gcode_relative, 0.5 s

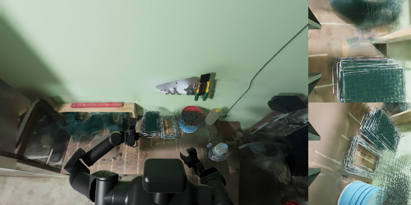R 265 -172 166, 64 35 -69, 47 -88 -1, 45. L 381 194 175, 37 -1 -93, -2 -100 0, 70. Camera 21 23 1329, 49 3 -87, 4 -100 -1

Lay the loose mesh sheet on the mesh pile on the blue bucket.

T1 G91 G1 X3.4 Y14.8 Z-2.9 A-0.9 B1.6 C5.1 S44.1
T2 G91 G1 X-18.6 Y21.7 Z2.4 A0.0 B-0.7 C-0.8 S70.3
